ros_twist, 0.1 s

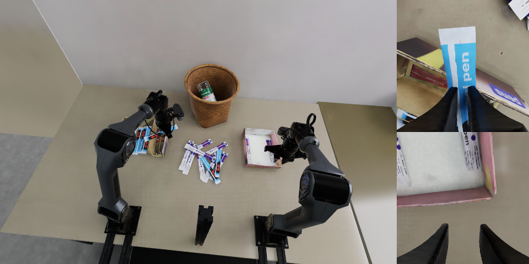R 273 -333 129, -1 0 -100, -13 -99 0, 28. L 386 184 116, 9 -2 -100, -86 -51 -7, 9. Camera -153 4 926, 56 2 -83, 8 -100 3

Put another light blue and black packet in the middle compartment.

right_twist: {linear: {x: 0.000, y: 0.000, z: 0.000}, angular: {x: 0.00, y: 0.00, z: 0.00}}
right_gripper: {position: 0.027}
left_twist: {linear: {x: 0.033, y: 0.230, z: -0.002}, angular: {x: -0.10, y: 0.10, z: 1.72}}
left_gripper: {position: 0.000}
